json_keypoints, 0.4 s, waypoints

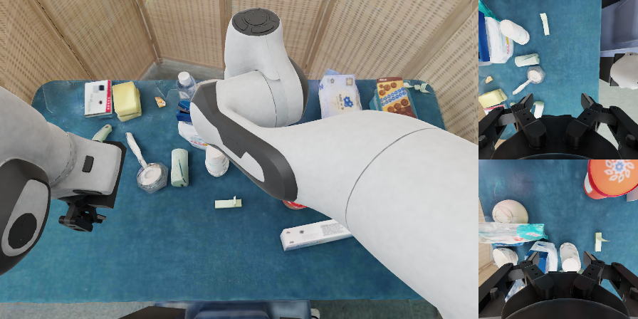R 557 13 200, 1 4 -100, -100 -5 -1, 80. L 337 255 314, 4 1 -100, -100 0 -4, 85. Camera 220 1 830, 37 2 -93, 7 -100 1
{"right": {"points": [556.1, 8.1, 320.3, 606.6, 16.1, 200.8, 506.8, 10.6, 200.0]}, "left": {"points": [332.2, 253.1, 433.5, 284.3, 254.8, 311.6, 389.1, 254.5, 315.5]}}

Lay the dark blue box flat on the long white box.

{"right": {"points": [610.7, 88.3, 343.7, 660.7, 86.2, 223.7, 560.4, 89.8, 223.8]}}
